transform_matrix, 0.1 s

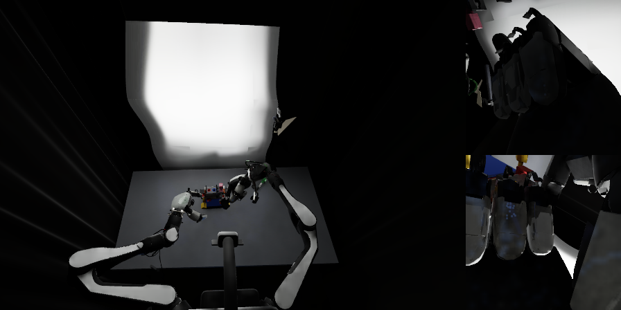R 417 -26 249, -68 74 -1, -46 -41 79, 20, tips 31 97 74, 33 51 79, 25 75 10, 40 75 -2, 55 74 -17. L 401 114 221, 28 -93 -24, 96 27 6, 90, tips 27 -134 72, 31 -17 78, 16 -73 11, 30 -72 -4, 44 -72 -18. Camera -43 -9 1192, 62 -3 -79, -2 -100 3
right matrix: -0.576 -0.457 -0.677 0.417 -0.536 -0.413 0.736 -0.026 -0.617 0.787 -0.007 0.249; gripper: 0.020; thumb: 0.031 0.097 0.074; index: 0.033 0.051 0.079; middle: 0.025 0.075 0.010; ring: 0.040 0.075 -0.002; little: 0.055 0.074 -0.017
left matrix: -0.009 0.960 0.278 0.401 0.250 0.272 -0.929 0.114 -0.968 0.062 -0.243 0.221; gripper: 0.090; thumb: 0.027 -0.134 0.072; index: 0.031 -0.017 0.078; middle: 0.016 -0.073 0.011; ring: 0.030 -0.072 -0.004; little: 0.044 -0.072 -0.018

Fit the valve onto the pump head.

right matrix: -0.472 -0.549 -0.689 0.426 -0.614 -0.356 0.704 -0.011 -0.632 0.756 -0.169 0.254; gripper: 0.000
left matrix: -0.129 0.944 0.303 0.411 0.327 0.329 -0.886 0.138 -0.936 -0.015 -0.351 0.216; gripper: 0.095; thumb: 0.027 -0.133 0.072
